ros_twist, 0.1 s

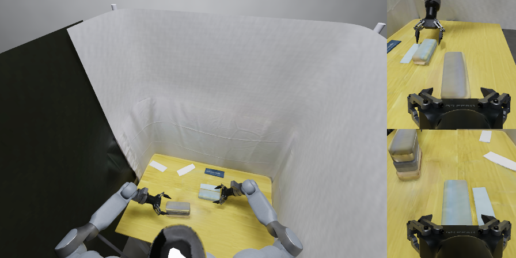R 504 -217 33, 19 70 -69, 96 -26 0, 102. L 418 86 98, -10 -80 -59, -99 12 1, 100. Camera -65 -27 1294, 70 -5 -71, -6 -100 1

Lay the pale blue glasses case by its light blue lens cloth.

right_twist: {linear: {x: 0.034, y: 0.129, z: 0.105}, angular: {x: 0.47, y: -0.19, z: 0.02}}
right_gripper: {position: 0.102}
left_twist: {linear: {x: 0.017, y: 0.154, z: 0.105}, angular: {x: 0.00, y: 0.00, z: 0.00}}
left_gripper: {position: 0.102}
